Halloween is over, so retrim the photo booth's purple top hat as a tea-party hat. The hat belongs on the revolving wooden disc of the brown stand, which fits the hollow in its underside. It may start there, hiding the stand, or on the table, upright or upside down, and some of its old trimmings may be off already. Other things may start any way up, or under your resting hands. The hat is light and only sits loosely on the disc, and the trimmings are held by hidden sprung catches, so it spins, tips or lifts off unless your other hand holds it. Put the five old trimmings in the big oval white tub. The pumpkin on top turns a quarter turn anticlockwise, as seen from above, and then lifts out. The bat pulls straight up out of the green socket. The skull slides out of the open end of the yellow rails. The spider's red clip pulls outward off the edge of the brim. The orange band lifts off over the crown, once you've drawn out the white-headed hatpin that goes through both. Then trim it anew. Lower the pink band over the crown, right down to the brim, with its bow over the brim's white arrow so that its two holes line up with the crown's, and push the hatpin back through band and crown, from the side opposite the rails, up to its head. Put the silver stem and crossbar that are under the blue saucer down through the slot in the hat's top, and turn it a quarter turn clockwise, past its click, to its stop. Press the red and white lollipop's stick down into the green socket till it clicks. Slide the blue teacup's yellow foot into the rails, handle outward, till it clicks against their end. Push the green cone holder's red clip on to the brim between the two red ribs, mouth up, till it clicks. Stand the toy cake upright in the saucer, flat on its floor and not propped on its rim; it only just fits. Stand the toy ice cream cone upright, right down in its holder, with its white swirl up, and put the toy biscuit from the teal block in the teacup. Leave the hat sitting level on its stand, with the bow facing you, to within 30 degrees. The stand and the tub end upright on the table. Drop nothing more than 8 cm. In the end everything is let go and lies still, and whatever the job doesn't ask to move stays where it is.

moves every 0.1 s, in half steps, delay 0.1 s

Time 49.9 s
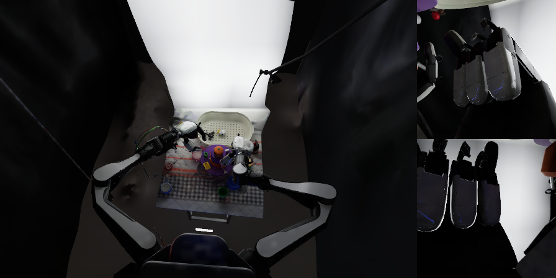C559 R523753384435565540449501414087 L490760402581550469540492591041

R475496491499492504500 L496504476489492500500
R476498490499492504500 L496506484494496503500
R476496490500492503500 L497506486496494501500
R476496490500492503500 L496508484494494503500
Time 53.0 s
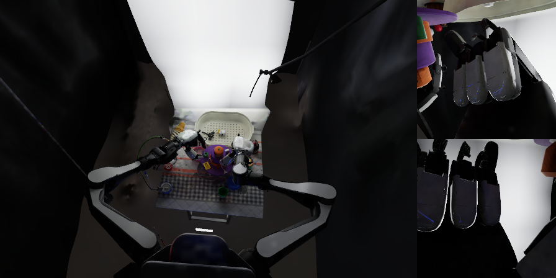C559 R523753384435564540449501414087 L491765394582550473531501595041

R476496490500494503500 L514508492
R476496490500492503500 L514508492
R476496490500492503500 L517508489
R477496491500492503500 L517508489
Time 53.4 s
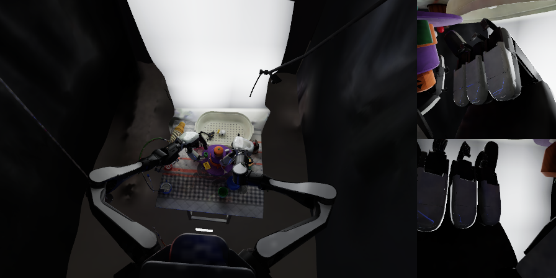C559 R523753384435564540448501414087 L493766393582550473531501595041

R476498490500492503500 L513506490501500499461
R476496490499494504500 L506504494501500499461
R475496491499494504500 L504502496499500499475
R475496491500492503500 L504502499499500499486
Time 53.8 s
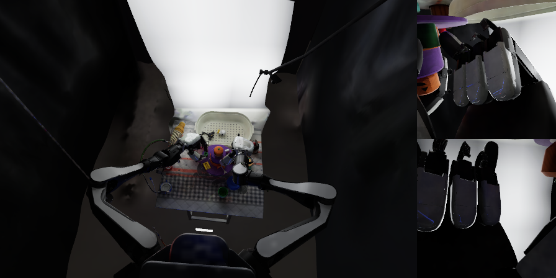C559 R523753384435565540449501414087 L494767392582551474531500595019

R475496491500492503500 L504500499500500500486
R477496491500492503500 L504500499500500500486
R477498491500492503500 L504500499
R476498490500494503500 L504500499
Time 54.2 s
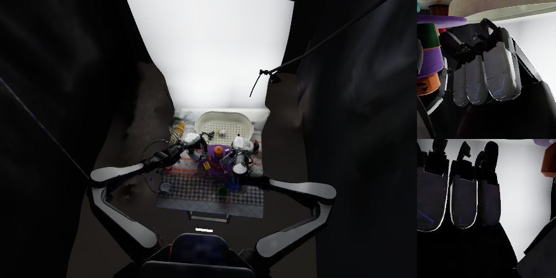C559 R523753384435565540449501414087 L494767392582550474530500595019

R476496490500494503500 L504500499
R476496490499492504500 L504500499
R475496491499492504500 L503502497
R476496493500492503500 L503502497
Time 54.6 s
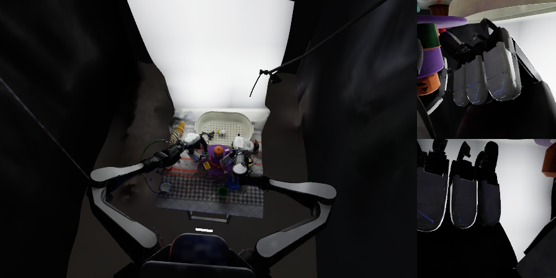C559 R523753384435565540448501414087 L494767392582550474530500595019

R476496490500492503500 L504500499
R476496490500492503500 L504500499
R476498490500494503500 L504500499
R476498490499494504500 L504500499
R475496491499492504500 L504502499
R476496493501492504500 L503502497
R477496491501492504500 L504500499
R476496490500492503500 L504500499
R476498490499494504500 L504500499
R475498491499494504500 L504500499
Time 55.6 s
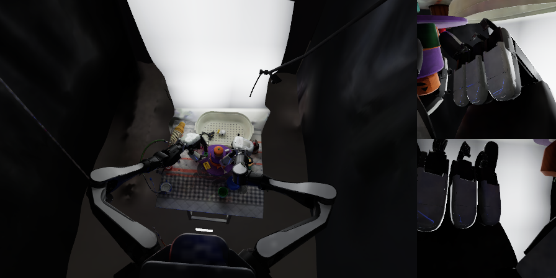C559 R523753384435564540449501414088 L494767392582550474530500595019

R476496490500492503500 L504500499
R469494486490488490500 L506502503499512499490
R465494481479486479500 L507502510499524499490
R455468485478482471488 L507504518501528501490
R452448488478476466488 L511504520504532504490
R452428508486472463479 L514504520506532503490
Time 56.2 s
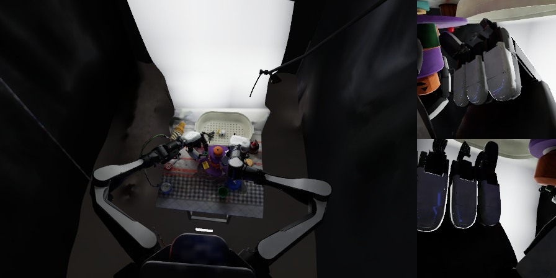C559 R523751381448582525455498411085 L494767393579548462543502590019

R454420528496468462483 L514504520506534503490
R445448526498466466489 L513504513504522501490
R432476516495468472500 L508504506504510501490
R431496495489470477500 L506502503
